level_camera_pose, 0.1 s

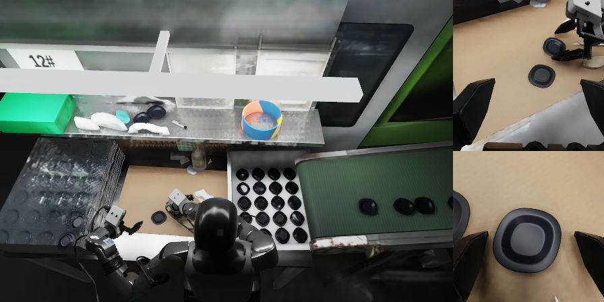R -208 1146 481, -54 70 47, 63 -3 78, 81. L -350 1006 368, 42 59 69, 87 -4 -49, 82. Camera 1167, 1 83 56, 100 -1 0
R448786370446570547563497578081 L413751342542559569587496451082

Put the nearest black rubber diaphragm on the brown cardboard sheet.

R450779368446570546563498577082
